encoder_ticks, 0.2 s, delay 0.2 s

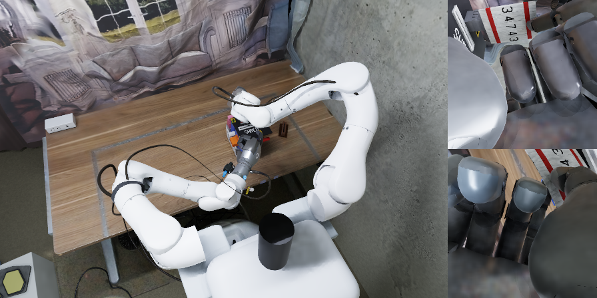R joints 71 -41 -133 -134 -20 -56 62, 523 -198 304, 0 -64 -77, -100 1 0, 1, tips -41 -160 225, -41 -168 225, -8 -128 156, 13 -124 144, 20 -139 139. L joints -23 23 128 -128 123 38 -66, 423 -144 265, 95 8 -29, 22 -85 48, 92, tips -70 123 226, -70 230 222, -16 144 139, 0 148 130, 17 150 126. Camera -195 170 1238, 52 -19 -83, -34 -94 0
2859,1578,534,525,1824,1414,2758,1,-41,-160,225,-41,-168,225,-8,-128,156,13,-124,144,20,-139,139,1784,2310,3502,589,3447,2477,1302,92,-70,123,226,-70,230,222,-16,144,139,0,148,130,17,150,126

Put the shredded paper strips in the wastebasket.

2860,1602,510,524,1860,1386,2713,0,-41,-160,225,-41,-168,225,-8,-128,156,13,-124,144,20,-139,139,1784,2310,3502,589,3447,2477,1302,95,-70,123,226,-69,229,222,-16,144,139,0,148,130,17,150,127
